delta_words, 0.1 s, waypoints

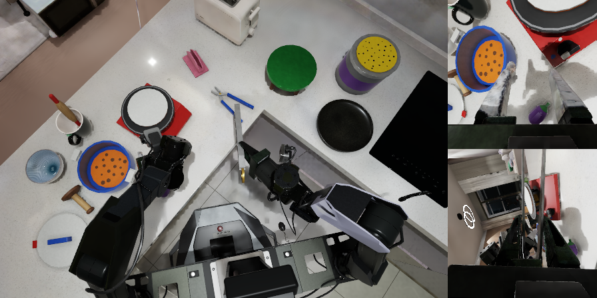R 53 750 178, -63 27 73, 2 94 -34, 26. L -227 790 172, -51 71 48, 85 36 37, 49. Camera 933, 0 97 23, 100 0 0

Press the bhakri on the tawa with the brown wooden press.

R away 1 tipaway 0 close 1 L left 50 near 30 tipnear 10 cw 18 tipleft 8 close 4
